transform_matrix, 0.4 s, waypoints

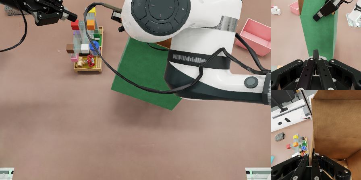R 427 -11 349, 60 8 -79, -22 -94 -26, 4. L 426 155 378, -2 -81 -58, -99 -5 11, 0. Camera 20 -6 834, 40 -1 -92, -1 -100 1
right matrix: 0.768 -0.216 0.603 0.427 -0.327 -0.942 0.079 -0.011 0.551 -0.258 -0.794 0.349; gripper: 0.004
left matrix: 0.118 -0.993 -0.018 0.426 -0.580 -0.054 -0.813 0.155 0.806 0.106 -0.582 0.378; gripper: 0.000

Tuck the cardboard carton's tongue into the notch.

right matrix: 0.711 -0.074 0.699 0.413 -0.131 -0.991 0.029 0.050 0.691 -0.113 -0.714 0.316; gripper: 0.000
left matrix: -0.012 -1.000 -0.007 0.434 -0.576 0.012 -0.817 0.165 0.817 -0.006 -0.576 0.399
